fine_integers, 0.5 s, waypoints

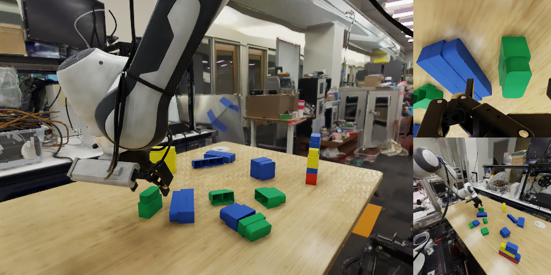R 628 295 63, 25 -41 -88, 84 55 -2, 87. Camera 106 499 316, 79 -58 -21, -59 -81 -1
62833,29454,6315,12744,23670,-3491,8727

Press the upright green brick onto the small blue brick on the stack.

64053,29732,3498,12840,23680,-3240,8732
